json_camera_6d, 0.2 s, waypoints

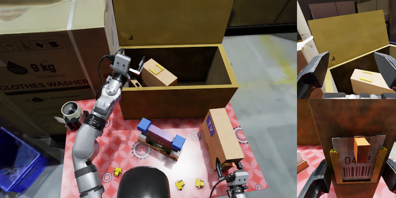R 336 259 778, -9 -81 57, 100 -7 5, 72. L -59 -164 671, 37 -85 38, 92 39 -4, 79. Camera 899, 0 -55 -83
{"right": {"position": [0.336, 0.259, 0.778], "rotation": [-0.004, -0.575, -0.818, 0.996, -0.074, 0.047], "gripper": 0.072}, "left": {"position": [-0.059, -0.164, 0.671], "rotation": [0.114, -0.364, -0.924, 0.922, 0.386, -0.038], "gripper": 0.079}}

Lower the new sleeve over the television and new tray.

{"right": {"position": [0.336, 0.241, 0.749], "rotation": [0.015, -0.542, -0.840, 0.995, -0.073, 0.065], "gripper": 0.031}, "left": {"position": [-0.099, -0.136, 0.669], "rotation": [0.117, -0.422, -0.899, 0.908, 0.412, -0.076], "gripper": 0.080}}
